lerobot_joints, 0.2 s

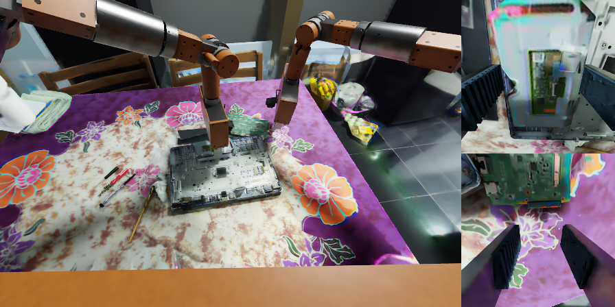R joints 5 83 -14 -52 99 77 -32, 605 -171 56, 12 3 -99, 97 -24 11, 38. L joints -29 101 39 -74 -136 63 15, 496 38 59, -1 1 -100, -97 -23 0, 68. Torso joints 0. Base. Head 0 52. Camera 57 1 552, 63 -1 -77, -2 -100 0
{"right_j1.pos": 5.3, "right_j2.pos": 83.0, "right_j3.pos": -13.9, "right_j4.pos": -52.4, "right_j5.pos": 98.6, "right_j6.pos": 76.9, "right_j7.pos": -31.8, "right_grip.pos": 44, "left_j1.pos": -29.1, "left_j2.pos": 101.0, "left_j3.pos": 39.3, "left_j4.pos": -73.7, "left_j5.pos": -135.9, "left_j6.pos": 62.7, "left_j7.pos": 14.8, "left_grip.pos": 77, "t1.pos": 0.1, "forward.pos": 0.0, "left.pos": 0.0, "turn_left.pos": 0.0, "pan.pos": 0.0, "tilt.pos": 52.0}

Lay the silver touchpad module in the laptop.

{"right_j1.pos": 5.3, "right_j2.pos": 83.0, "right_j3.pos": -13.9, "right_j4.pos": -52.4, "right_j5.pos": 98.6, "right_j6.pos": 76.9, "right_j7.pos": -31.8, "right_grip.pos": 43, "left_j1.pos": -29.1, "left_j2.pos": 101.3, "left_j3.pos": 39.0, "left_j4.pos": -74.4, "left_j5.pos": -135.3, "left_j6.pos": 62.1, "left_j7.pos": 15.7, "left_grip.pos": 71, "t1.pos": 0.1, "forward.pos": 0.0, "left.pos": 0.0, "turn_left.pos": 0.0, "pan.pos": 0.0, "tilt.pos": 51.9}
